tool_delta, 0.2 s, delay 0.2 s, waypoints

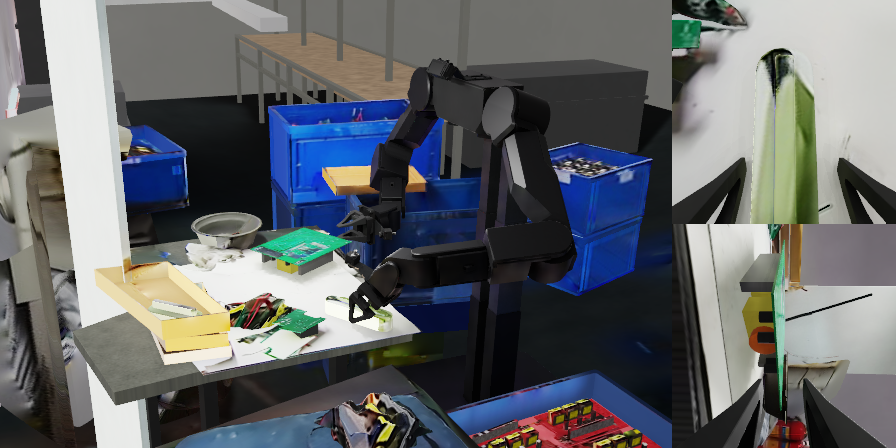R 15 731 1943, -83 3 -55, -2 -100 -2, 31. L 60 770 1534, -44 82 36, 58 -5 82, 74. Camera 793, 0 34 94, 100 0 0

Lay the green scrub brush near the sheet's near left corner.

R500500500500500501501 L523503438500501500502
